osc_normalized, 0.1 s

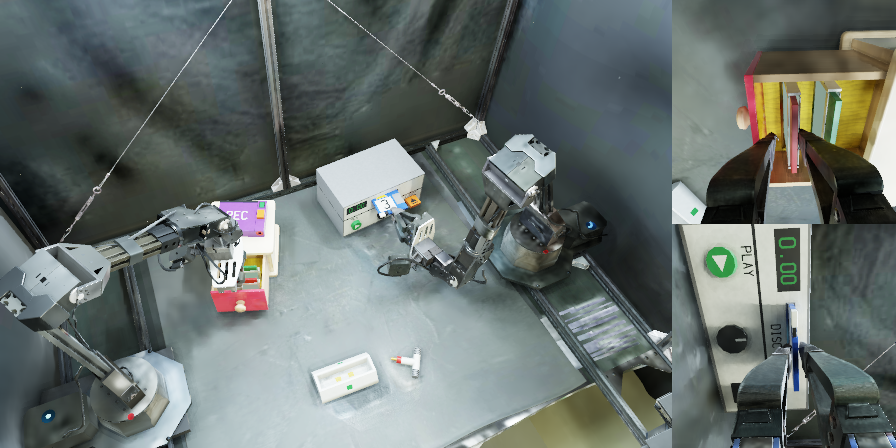R 179 -193 102, 97 25 0, 0 0 100, 4. L 145 200 96, 1 -1 -100, 94 -33 1, 16. Camera -480 242 1075, 56 -24 -80, -39 -92 0

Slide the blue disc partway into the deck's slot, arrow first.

[0.006, -0.006, -0.002, 0.002, 0.000, 0.030, 1.00, -0.001, 0.003, 0.017, 0.000, 0.000, 0.000, 0.43]
